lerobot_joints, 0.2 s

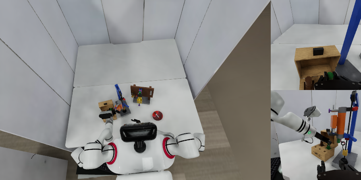R joints 5 101 -158 -81 -148 24 170, 263 42 121, 51 82 -26, 85 -53 0, 45. L joints -2 -105 139 97 38 -48 -81, 413 213 98, 83 2 -56, 3 -100 0, 18. Camera -112 20 1326, 49 -3 -87, -10 -100 -2
{"right_j1.pos": 4.6, "right_j2.pos": 100.8, "right_j3.pos": -158.5, "right_j4.pos": -80.8, "right_j5.pos": -148.1, "right_j6.pos": 24.1, "right_j7.pos": 169.7, "right_grip.pos": 71, "left_j1.pos": -2.2, "left_j2.pos": -105.3, "left_j3.pos": 139.4, "left_j4.pos": 96.7, "left_j5.pos": 37.6, "left_j6.pos": -48.5, "left_j7.pos": -81.4, "left_grip.pos": 28}

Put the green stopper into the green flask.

{"right_j1.pos": 4.6, "right_j2.pos": 100.8, "right_j3.pos": -158.5, "right_j4.pos": -80.8, "right_j5.pos": -148.1, "right_j6.pos": 24.1, "right_j7.pos": 169.7, "right_grip.pos": 72, "left_j1.pos": -1.9, "left_j2.pos": -105.8, "left_j3.pos": 139.5, "left_j4.pos": 95.7, "left_j5.pos": 38.5, "left_j6.pos": -47.8, "left_j7.pos": -82.1, "left_grip.pos": 11}
